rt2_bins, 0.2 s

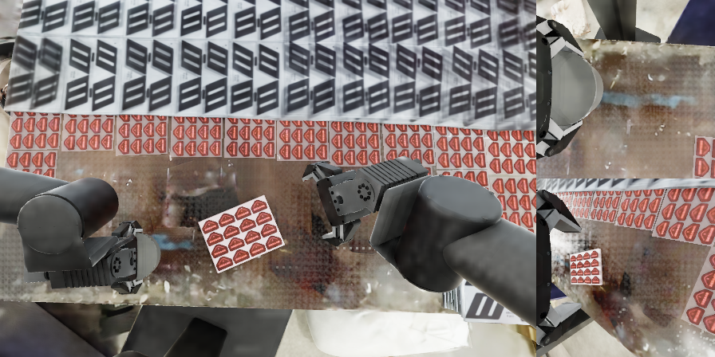R 346 -126 138, -23 27 -93, -76 -65 -1, 106. L 121 176 51, -2 1 -100, 90 43 -1, 98. Camera 279 -51 756, 14 4 -99, 37 -93 1

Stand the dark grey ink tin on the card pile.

0 128 128 128 128 128 128 0 150 93 127 128 128 128 120
